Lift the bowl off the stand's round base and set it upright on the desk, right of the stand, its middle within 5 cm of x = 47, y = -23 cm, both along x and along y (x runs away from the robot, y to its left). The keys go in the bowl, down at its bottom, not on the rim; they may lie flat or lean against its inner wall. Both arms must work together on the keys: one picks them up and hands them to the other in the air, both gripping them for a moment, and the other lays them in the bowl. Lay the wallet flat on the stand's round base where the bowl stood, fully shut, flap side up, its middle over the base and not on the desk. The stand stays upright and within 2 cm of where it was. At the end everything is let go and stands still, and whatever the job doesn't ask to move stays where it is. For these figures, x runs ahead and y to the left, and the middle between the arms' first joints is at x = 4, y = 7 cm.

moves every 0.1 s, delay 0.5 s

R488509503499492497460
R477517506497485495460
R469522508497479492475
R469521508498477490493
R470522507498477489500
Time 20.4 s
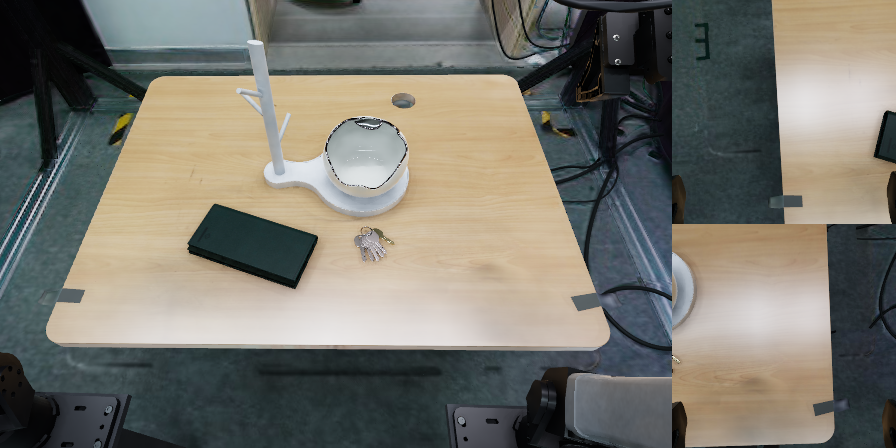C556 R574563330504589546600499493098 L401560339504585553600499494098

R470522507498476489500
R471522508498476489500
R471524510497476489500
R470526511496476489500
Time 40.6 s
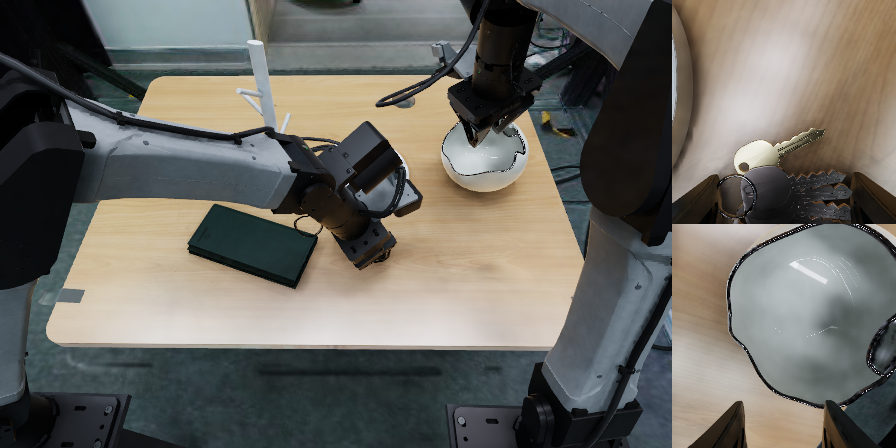C556 R557606359517598508589481542038 L517637331540590519547498412063

R486495485496504516500 L506418508508499490500
R489498487497503512500 L511424511510499488500
R491501490497503508500 L512435512510499488500
R488502483494504512500 L514449509511502483500
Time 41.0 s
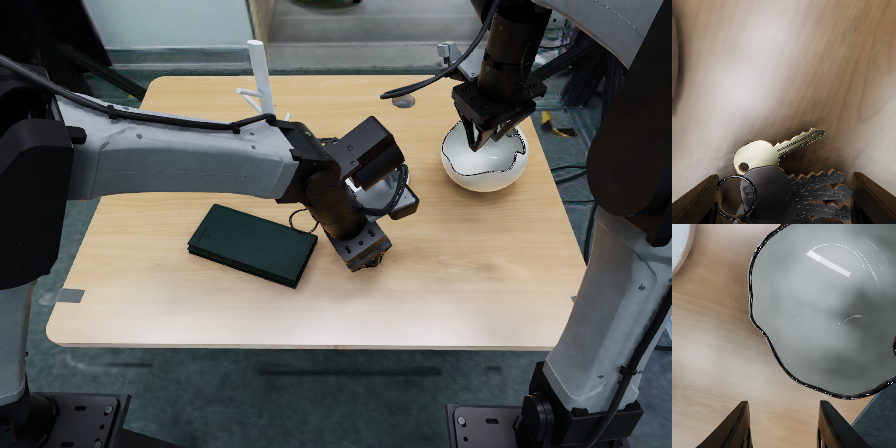C556 R555605356507600503591492540035 L513635328533594513546496411063

R484501476491505518500 L516455506512505477500
R481500471490507523500 L515456503512507473500
R478498471490507525500 L510459499511509474500
R476497470490507526500 L510462498511510474500
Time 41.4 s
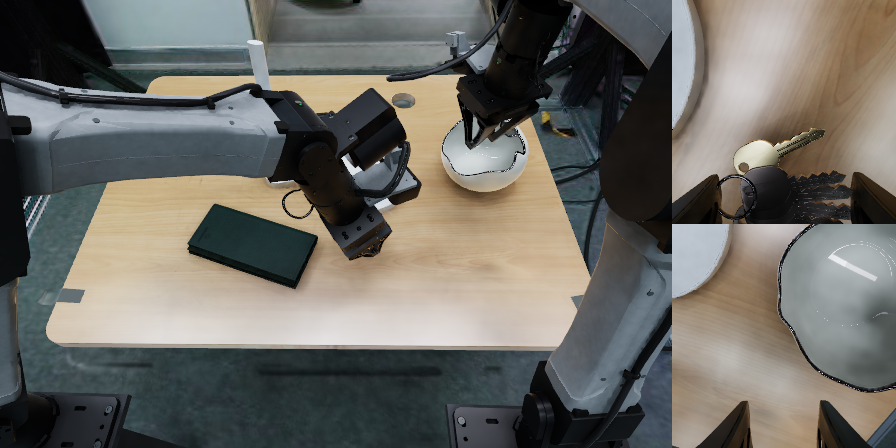C556 R553602354495600503593503538035 L513623328534593514546496411063

R475497471490507527500 L509463498511510474500
R475496471490507527500 L508463499511510475500
R475495471490506528500 L507462500511510474500
R480497479493504520500 L503464501509507481500
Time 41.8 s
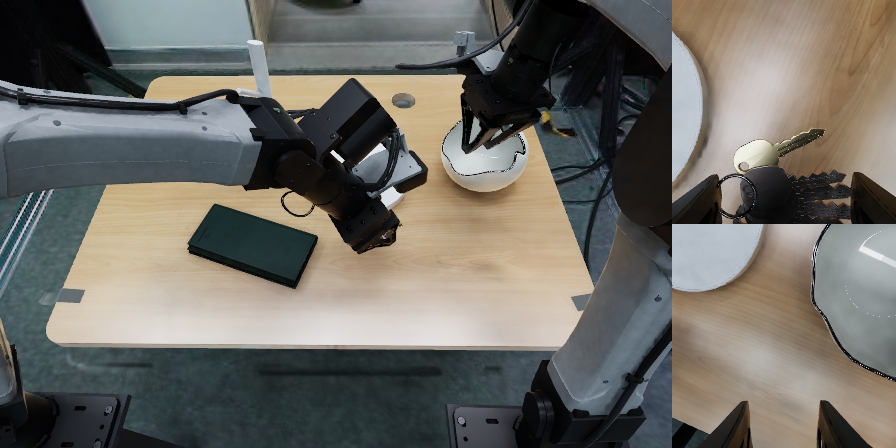C556 R549601348478597497592522532035 L520618328556581518540493408063

R481497481494504519500 L502465500508506483500
R482497481494503518500 L504462502509505482500
R483497481493503518500 L504461504510505481500
R487498486495502514500 L500467504508503486500
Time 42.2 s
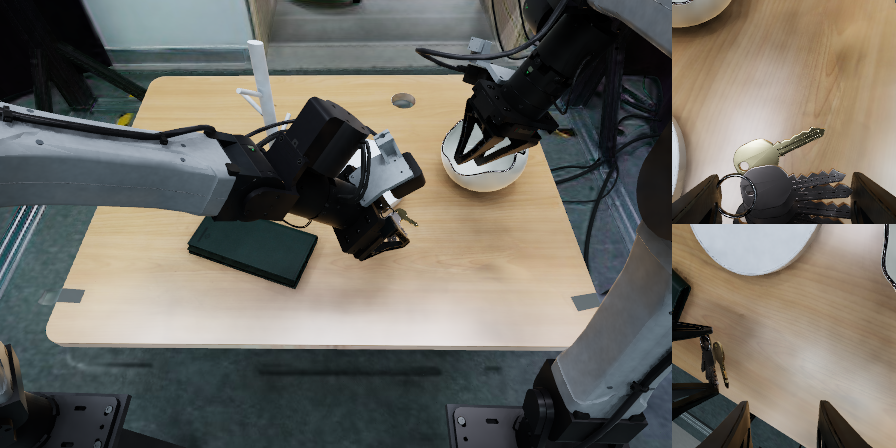C556 R544599340454589492586546522035 L525615326577562516527491404063

R488499487496502513500 L497471505506501491500
R489499487496502512500 L497474505505500494500
R489499486495502511500 L497473507506499494500
R489499487495502511500 L497473508506498494500
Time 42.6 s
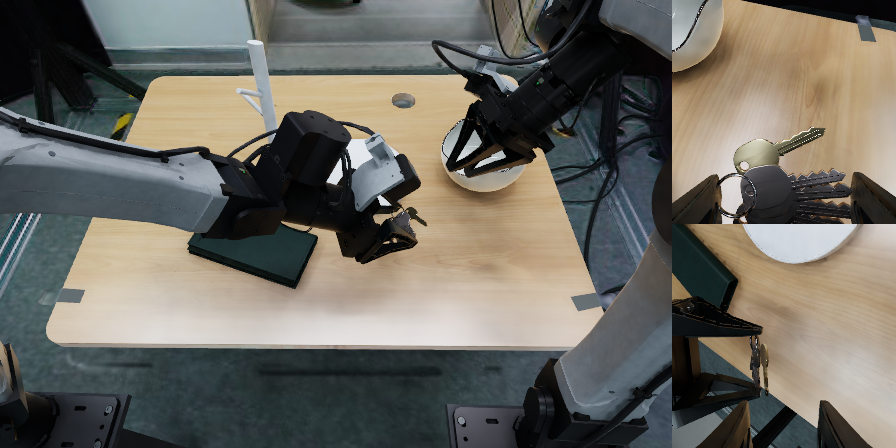C556 R540598336441580490578560516035 L527613324586549512519491402063

R490500487495502511500 L497473509506498494500
R490500487496502511500 L497475508506498495500
R492500489496502509500 L498479505505498496500
R493500491497501506500 L499488503503499498500
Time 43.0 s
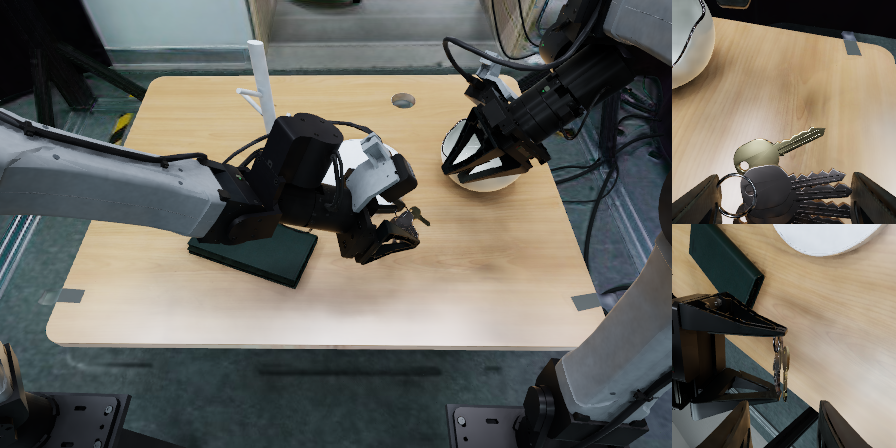C556 R538597333433574490572568513035 L527612323588547510516490402063

R495501493497501505500 L499498502
R496502493497500504500 L499503502
R496503493497500503500 L499503502
R496504494497500503500 L499503502
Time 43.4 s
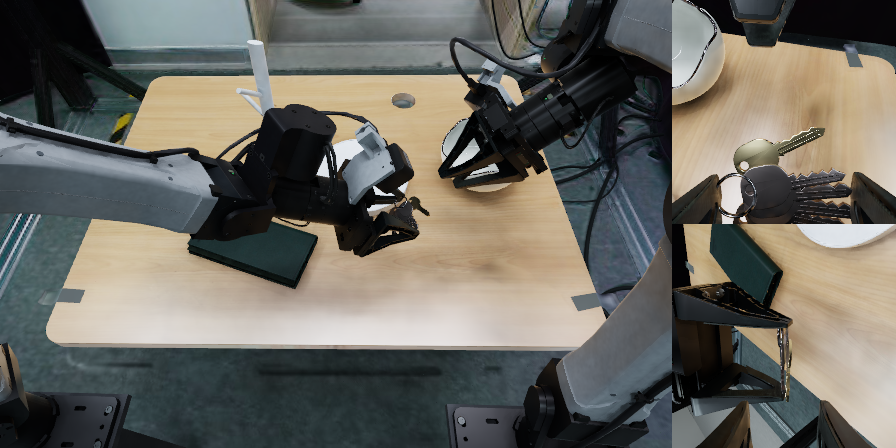C556 R536596331427568490567573510035 L527606325590542513517494402063

R497503495498500502500 L500502501
R498501497 L500502501
hold
hold
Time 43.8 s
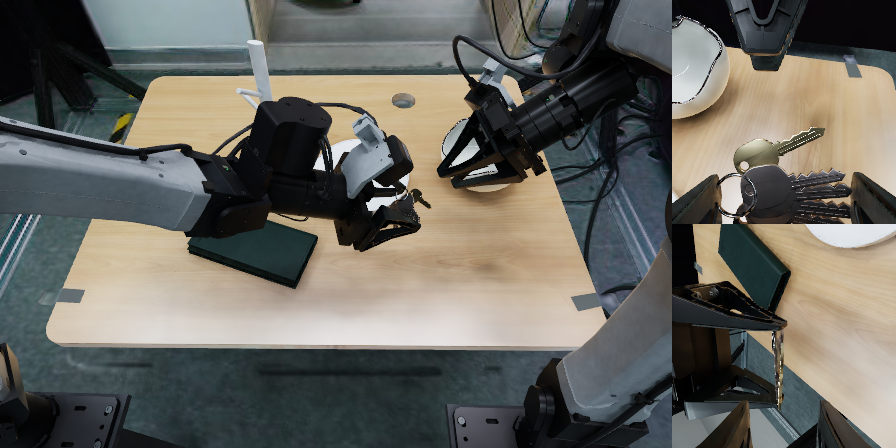C556 R536595331426566490566575510035 L527605325590541513517495402063

hold
hold
hold
hold
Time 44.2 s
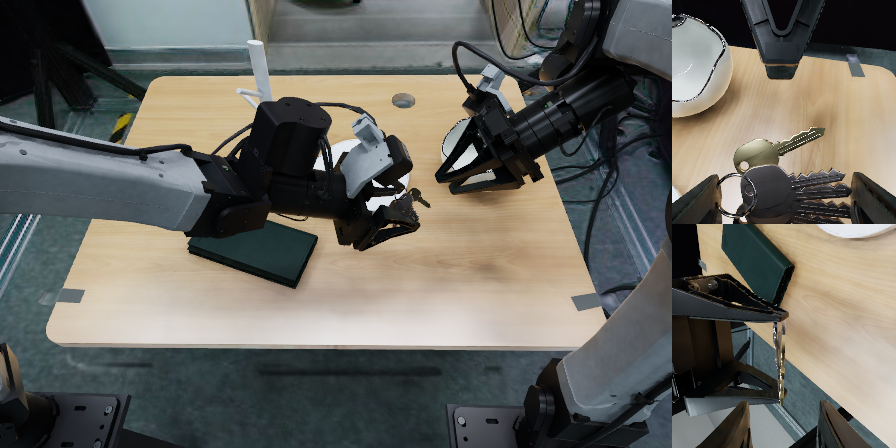C556 R535596330425565489564576508035 L527605325590541514518495402063

hold
R492507497
R485512494499501501500
R484511494
R484509495496502501500
R486508498497502500500
R487508498497501500500
R488506498497501500500
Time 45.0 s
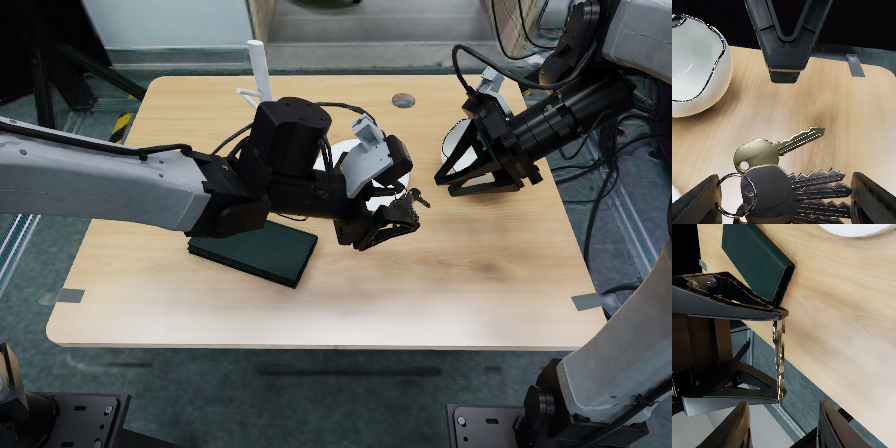C556 R534598329425565490564576510035 L527605326590541514518495402063

R490505498
R490505498
R491505499
R490505499
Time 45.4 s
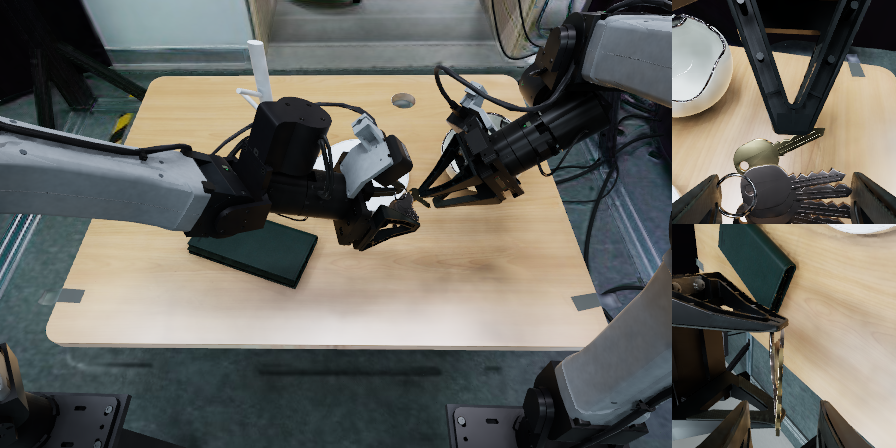C556 R530601327424564489564576509035 L527605326590541514518495402063

R493503499
R495501499
R497500500
R497500501
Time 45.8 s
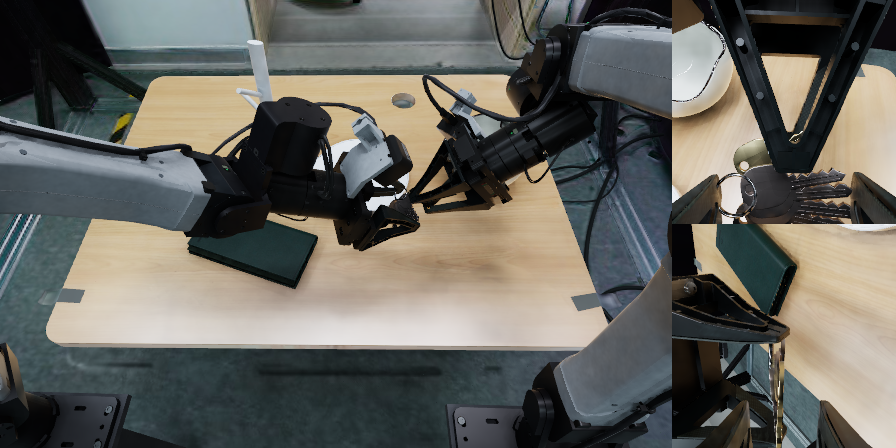C556 R527603327424564489564576509035 L527605326590541514518495402063

R497501501
R498500500
hold
hold
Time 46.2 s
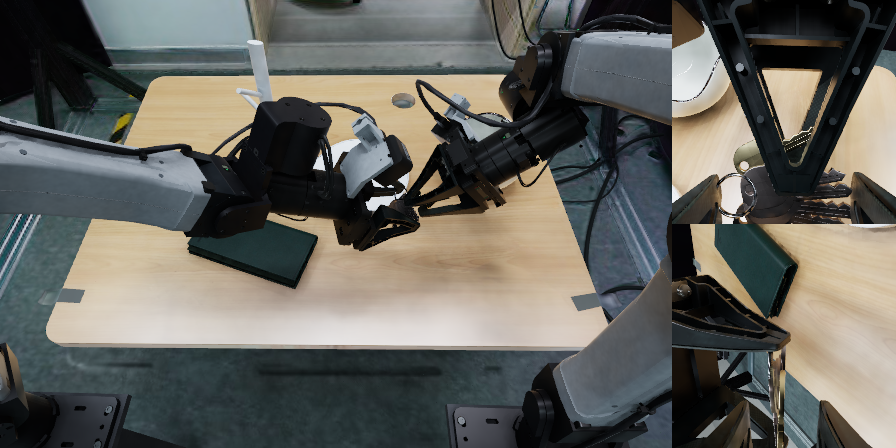C556 R526604327424564488564577507035 L527605326590541514518495402063

hold
R499501500500500500495
R500500500500500500495
R500500500500500500494
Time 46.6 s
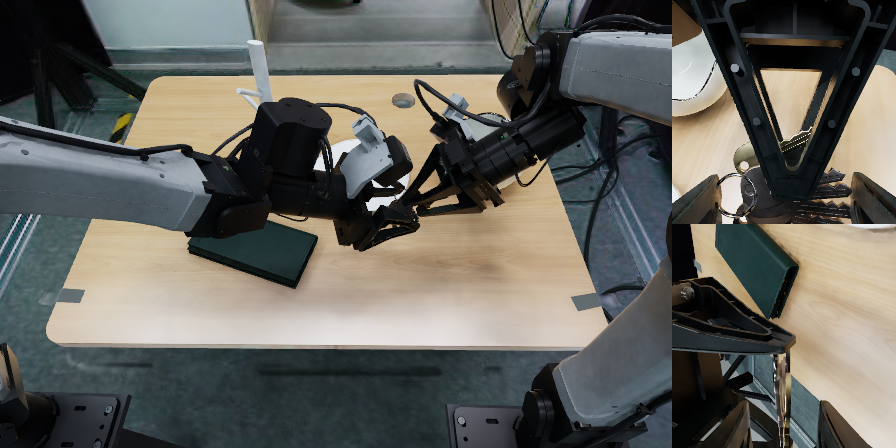C556 R525604327424564488564577507035 L527605326590541514518495402063

R500500500500500500494
R500500500500500500494
R500500500500500500494
R500500500500500500494
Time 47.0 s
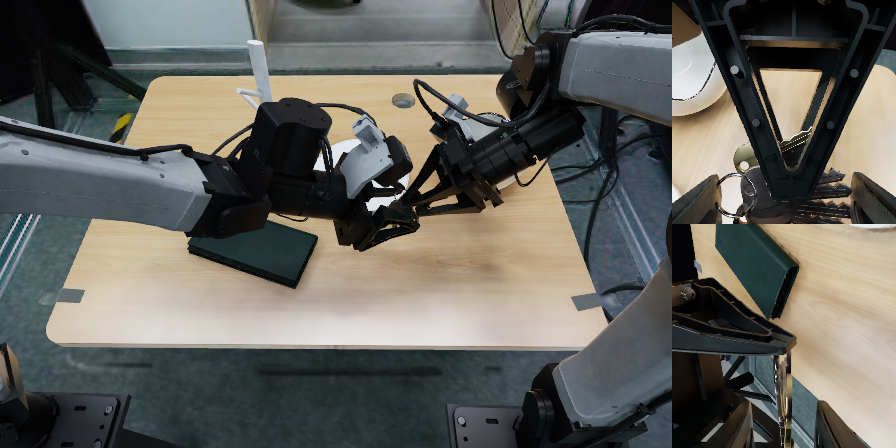C556 R525604327424564488564577507030 L527605326590541514518495402063

R500500500500500500494
R500500500500500500494
R500500500500500500494
R500500500500500500495
